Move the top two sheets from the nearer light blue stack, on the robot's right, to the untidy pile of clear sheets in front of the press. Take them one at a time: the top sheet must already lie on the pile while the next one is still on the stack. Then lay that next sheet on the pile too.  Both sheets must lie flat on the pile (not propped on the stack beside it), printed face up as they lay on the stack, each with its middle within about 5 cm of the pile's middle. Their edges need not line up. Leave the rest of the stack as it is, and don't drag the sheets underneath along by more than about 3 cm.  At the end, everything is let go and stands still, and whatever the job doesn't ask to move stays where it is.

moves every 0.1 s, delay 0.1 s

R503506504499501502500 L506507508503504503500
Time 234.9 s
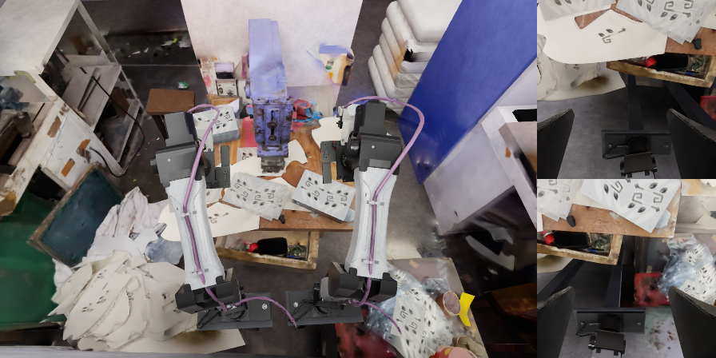C560 R546664344497588547600501505087 L457662339498589546600500506087

R507512508498502504500 L512513516505508505500
R510521514497503506500 L519518520508512508492
R511525518496503508500 L522517519510514510492
R507521514497502508500 L517510511509511509495
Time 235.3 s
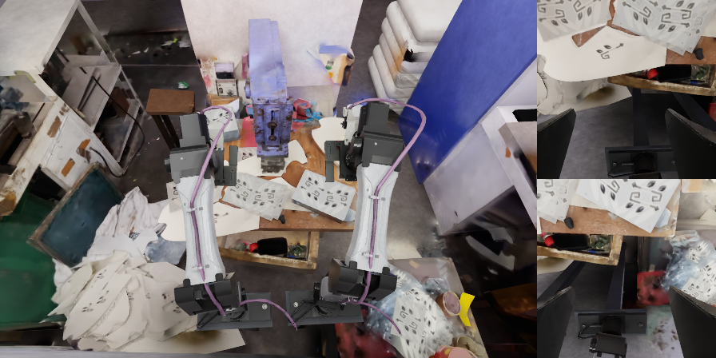C560 R549668346496590544600504501087 L461669347498586551600504496082

R507520515497502509495 L517510511509511509495
R508520516498502509495 L519512515510512510495
R507518515499501508500 L517511511508511509500
R507521515498501508500 L518513510508512509495
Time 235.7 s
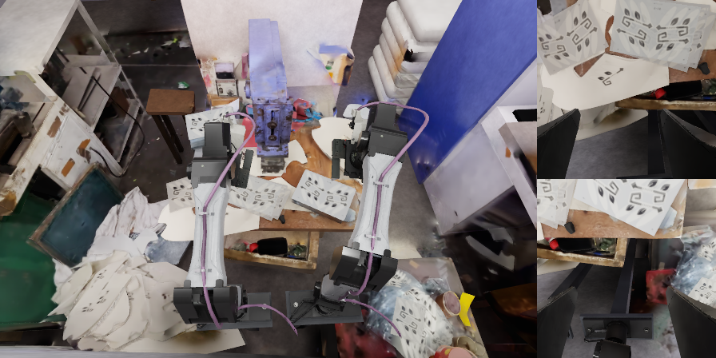C560 R552674350492591540599510496083 L467675353499581559598513485075

R507521517498501509500 L520513513511513510495
R507519515498501508500 L519510510509511509500
R507522515497502509495 L521512508508511510495
R508522517498502509495 L523512511511512510495
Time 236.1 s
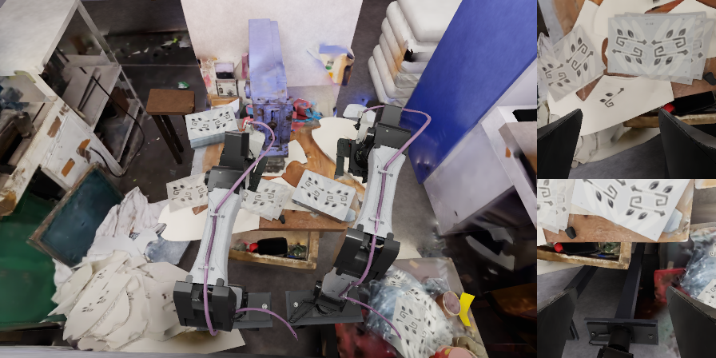C560 R555681354487592537598517492083 L475682358501576565593522472071

R507519515499502508500 L520510507509511509500
R507521515498502509500 L520512505509511510495
R508521516498503509500 L524511508511512510495
R508519516499503508500 L522510505509511509500
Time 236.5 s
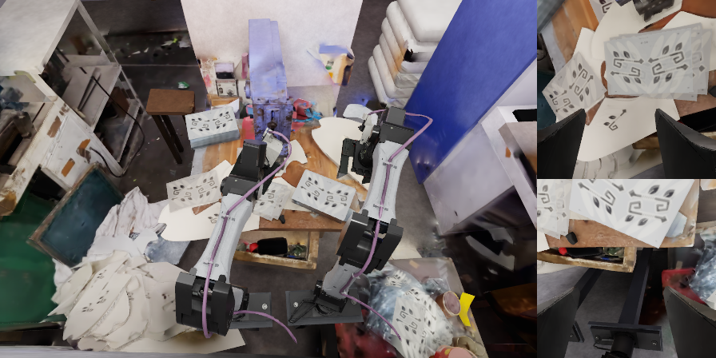C560 R559689358481593533596524488078 L484690363504569572586535462064

R508520517499503508500 L522512503509511510495
R509519518500503509500 L525513505510512510495
R508516517500503508500 L522513503508511509500
R509517519500504508494 L523516502508511510495
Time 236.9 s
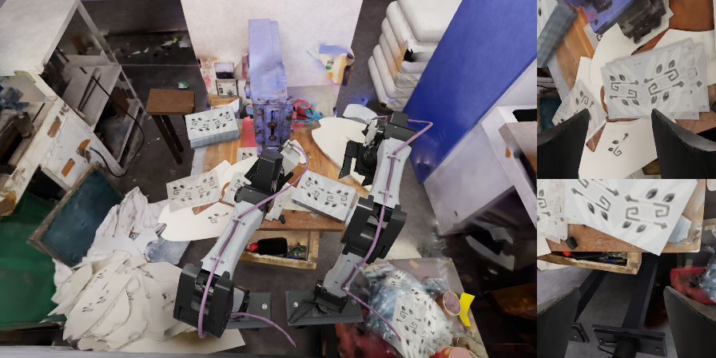C560 R561697361476593529594530484078 L493694365508562578578545456058

R510515522502504508494 L527520503509512511495
R509511521503504507500 L523520500506511511500
R509515519501505507500 L523522498506511512495
R509517520501505508500 L526520500509512511495
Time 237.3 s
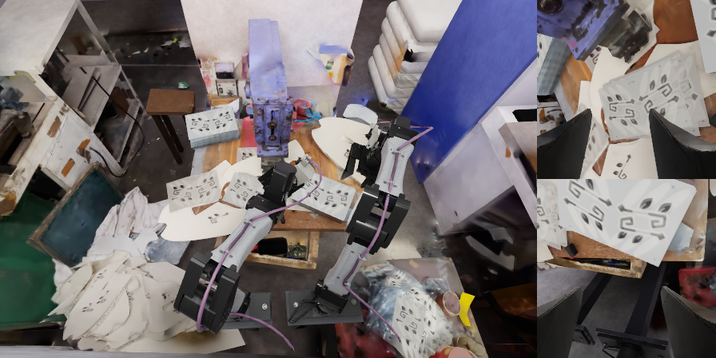C560 R565706365470592525591536478073 L503701366514555582565557450053

R508514519502504507500 L523518499507511510500
R509518517501504507500 L523522495506511512495
R509520518501504507500 L527520496508513512495
R508515517502504506500 L523517495507511510500
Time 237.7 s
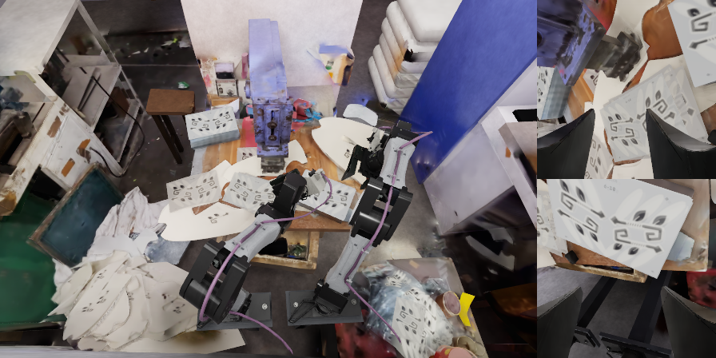C560 R567713368465591523588541474073 L512707366521549585553567448046

R508519516501504507495 L522520493507511512495
R508521517502505507495 L526519493509513512495
R507517516502504506500 L521517493507511510500
R506521513501504507500 L521521490507512512495
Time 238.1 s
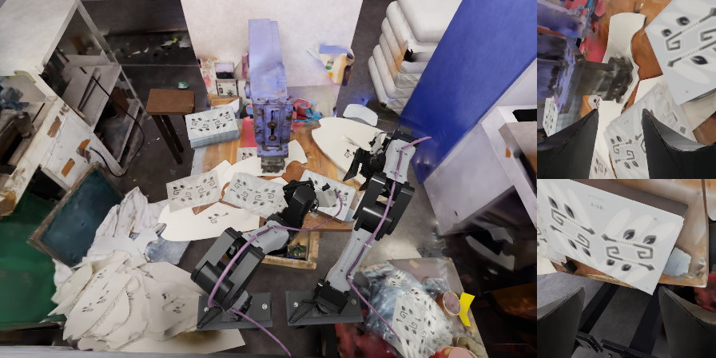C560 R569722370460589522584545470068 L521714365529543585539576448040

R508524514501504507500 L526519489510513511495
R507517514502504505500 L521516490507511510500
R507522513501504506500 L520520488506512512495
R507524515501505506500 L524517488510513511495
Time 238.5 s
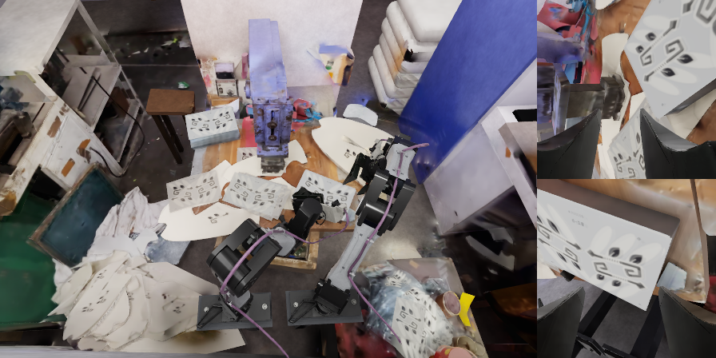C560 R571730372456588520581548466068 L529720362536539584525583451035

R508526515501505507500 L530522482511517513493
R506523511500504506500 L526526480510517516495
R505513511502503504500 L518517486508512512500
R504503512504503502500 L517512488507511510495
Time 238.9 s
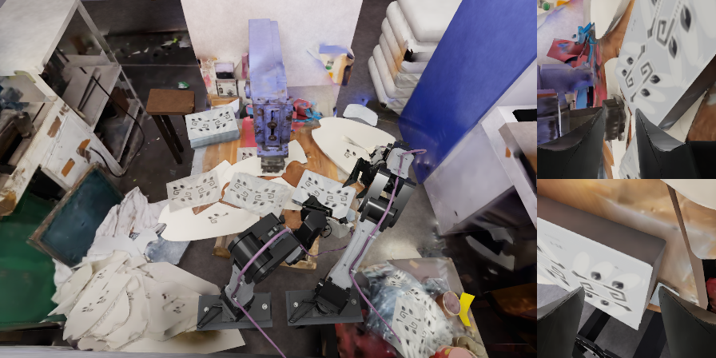C560 R572739373452586518577551461068 L537726357545535582508590457027

R504497512505502502500 L516509489507511508495
R503496510504502502500 L515510488506511508500
R504497510504502502500 L514511489505510507500
R503498508503502502500 L512507491504508505500
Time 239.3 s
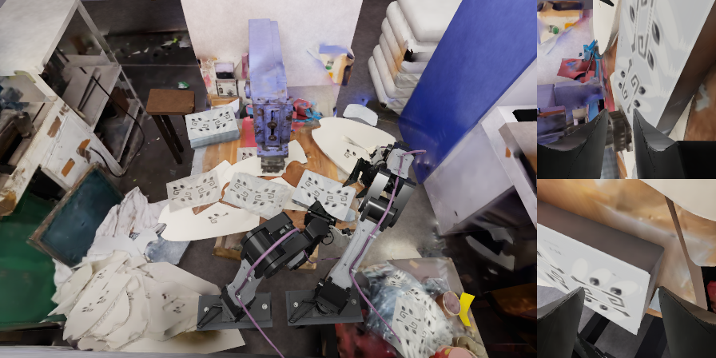C560 R572740374452586519576552461068 L541729354550533580496593464023

R503498508503502501500 L511506492503507504500
R502499506 L510505493503506503500
R501499505 L510505492503507503500
R500500503 L510506492503507503500
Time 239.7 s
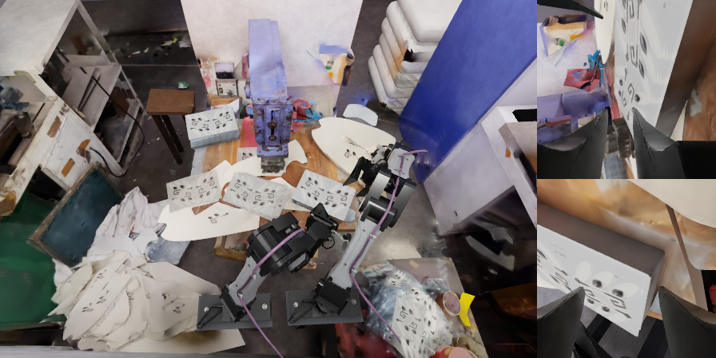C560 R573740375451585521575553461068 L543731353553532579491594467023

L511506492503507503500
L509505493502506502500
L507503495501504501500
L506500496500503500500
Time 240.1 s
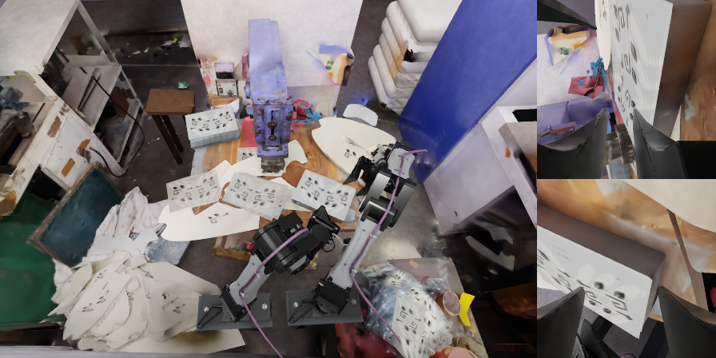C560 R573739376451584522575554461068 L545733351555532577486595470023

L506500496
L505500497
L505500497
L504500498
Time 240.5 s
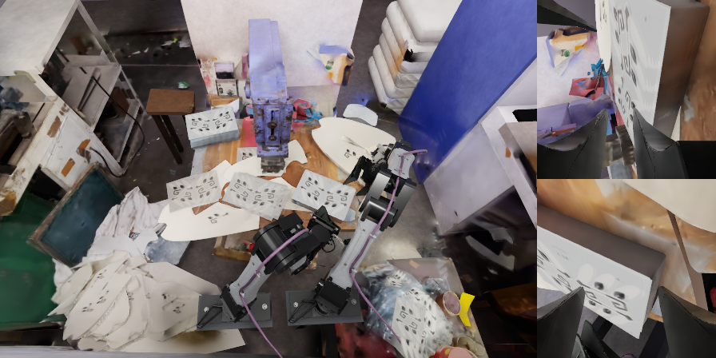C560 R573739376451584522575554461068 L546733351556532576486595471023

L503500498
L502500499
hold
hold
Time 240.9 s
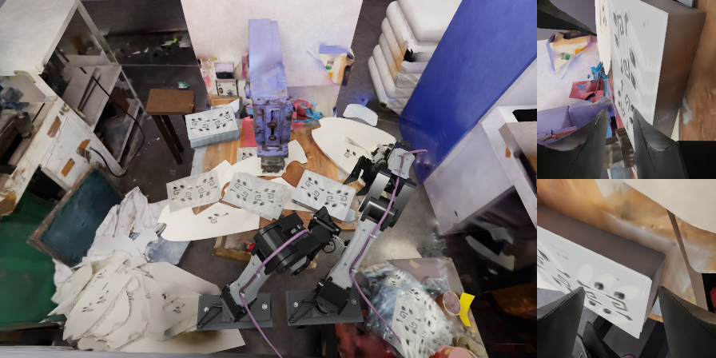C560 R573739376451584522575554461068 L546733350557532576485595471023

hold
R502506498 L503505499
R505510497 L504509498500501500500
R505512496499501501500 L505511498
R504512495 L505507500501501500500
R502510496 L507505501
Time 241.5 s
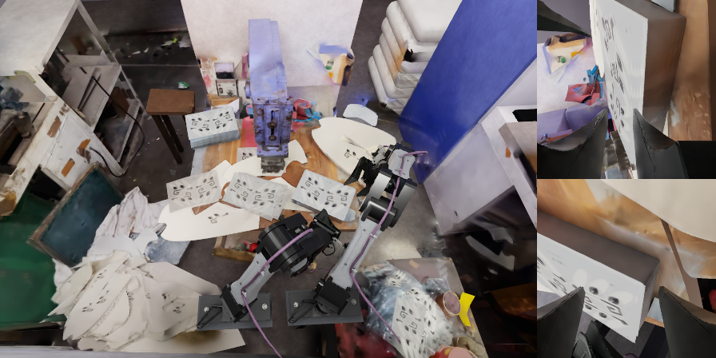C560 R574741376452584523575554461068 L547736349558534574484594470023

R499509496 L508503502501501499500
R498508496 L508501503
R498509495 L509498505502501497500
R498510495 L510498507502501497500
